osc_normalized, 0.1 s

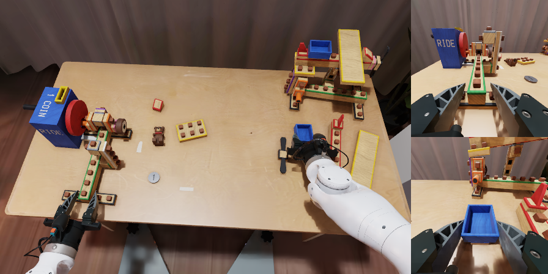R 557 -341 27, 87 2 -50, 2 -100 0, 51. L 307 318 41, 96 -1 -26, -1 -100 0, 49. Camera 105 -46 829, 47 3 -88, 7 -100 0

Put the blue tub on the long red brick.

[-0.005, 0.004, -0.005, -0.001, 0.002, 0.004, 0.74, 0.000, 0.000, 0.000, 0.000, 0.000, 0.000, -0.23]
